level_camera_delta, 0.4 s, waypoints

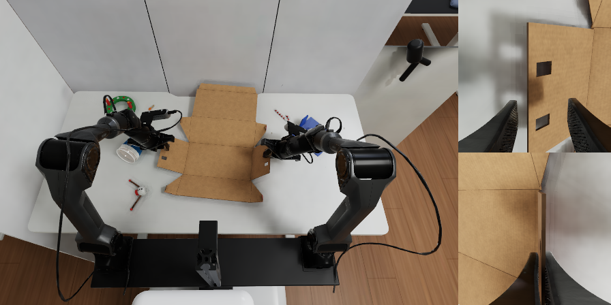R 145 859 459, -55 81 20, 82 57 -8, 2. L -233 860 485, 27 95 15, 96 -26 -6, 39. Camera 933, 1 88 48, 100 -1 0

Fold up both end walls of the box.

R501499502501500499498 L501507501500501500501
